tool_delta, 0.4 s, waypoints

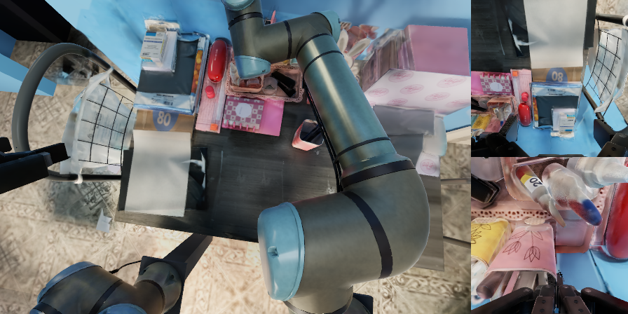R 14 558 515, 8 87 48, -99 1 15, 3. L -311 250 59, 7 87 49, -99 0 13, 88. Camera 688, -7 98 16, 100 7 0

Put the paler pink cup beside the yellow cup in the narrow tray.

R508498511500502499498 L500500500500500500501
